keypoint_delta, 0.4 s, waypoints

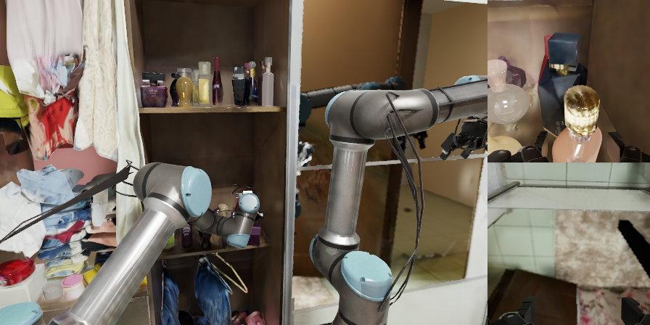R 742 217 1014, -11 88 47, -97 1 -24, 88. L 16 554 1244, -1 58 82, 100 0 1, 64. Camera 634, 0 22 97, 100 0 0

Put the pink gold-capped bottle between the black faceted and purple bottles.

R500500500500500500500500500 L520407378482501505491501495
